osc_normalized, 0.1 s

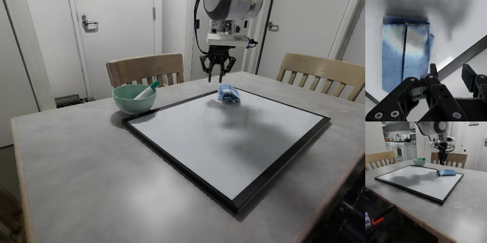R 725 -91 89, 0 -2 -100, 63 78 -1, 40. Camera 199 519 319, 67 -57 -48, -63 -78 5

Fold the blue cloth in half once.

[-0.011, -0.014, 0.043, -0.002, -0.001, 0.005, -0.82]
